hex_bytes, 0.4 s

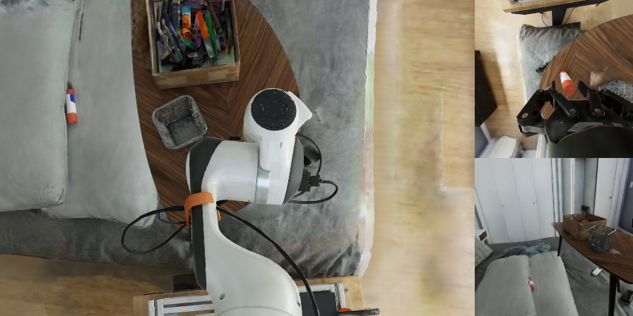R 63 1046 203, 1 100 0, -100 1 2, 60. Camera 1131, 1 98 18, 100 -1 0

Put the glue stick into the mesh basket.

8047FF7FF800800800519
